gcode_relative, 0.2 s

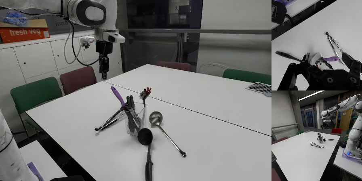R 451 -29 378, -15 12 -98, 50 87 3, 88. Camera 28 -656 639, 65 64 -42, 68 -73 -6

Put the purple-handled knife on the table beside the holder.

G91 G1 X16.3 Y-1.0 Z-10.1 A-0.6 B0.1 C-7.7 S87.6
